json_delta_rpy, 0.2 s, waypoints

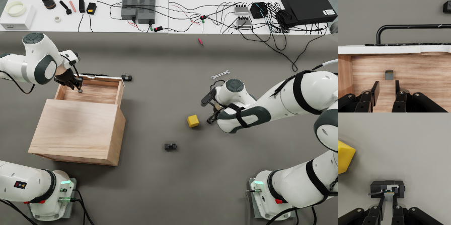R 350 -286 41, 0 -1 -100, 72 -69 0, 16. L 462 449 176, 0 -1 -100, -8 -100 1, 30. Camera -54 -17 1074, 39 -1 -92, 0 -100 1

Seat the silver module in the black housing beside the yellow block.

{"right": {"position": {"x": 1.3, "y": 2.7, "z": -1.7}, "rotation": {"roll": 0.2, "pitch": -0.4, "yaw": -0.9}, "grip": 0.00}, "left": {"position": {"x": 0.0, "y": -0.1, "z": -0.1}, "grip": 0.35}}
